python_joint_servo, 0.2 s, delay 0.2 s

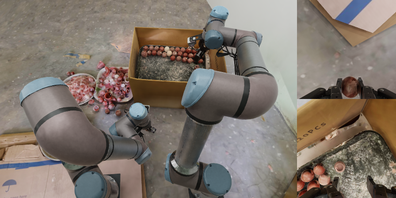R joints 70 -70 85 -106 -85 -69, 647 -313 337, 5 9 -99, -77 64 2, 54. L joints 34 -79 146 -167 -88 -15, 327 12 113, 12 -13 -98, 66 75 -2, 31. Camera -80 14 1112, 52 -2 -85, -6 -100 -2
right.servo_j([1.223, -1.217, 1.479, -1.846, -1.475, -1.206])
right.gripper.move(0.054)
left.servo_j([0.588, -1.379, 2.547, -2.909, -1.540, -0.256])
left.gripper.move(0.031)

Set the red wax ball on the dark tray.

right.servo_j([1.235, -0.979, 0.951, -0.863, -1.193, -1.272])
left.servo_j([0.687, -1.525, 2.745, -3.618, -1.527, -0.069])
left.gripper.move(0.001)
